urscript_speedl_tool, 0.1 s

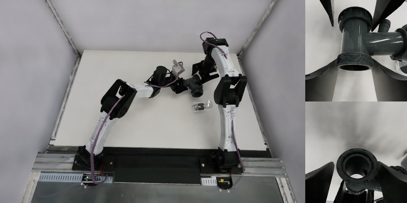R 268 767 590, 0 100 1, 35 1 -94, 77. L 187 778 557, 93 21 30, 34 -19 -92, 57. Camera 846, 0 87 49, 100 0 0

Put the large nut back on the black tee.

speedl(in_tool([0.027, -0.114, -0.102, 0.88, 0.06, -0.18]), a=5) # right
rq_move(35) # right
speedl(in_tool([0.000, 0.000, 0.000, 0.00, 0.00, 0.00]), a=5) # left
rq_move(207) # left
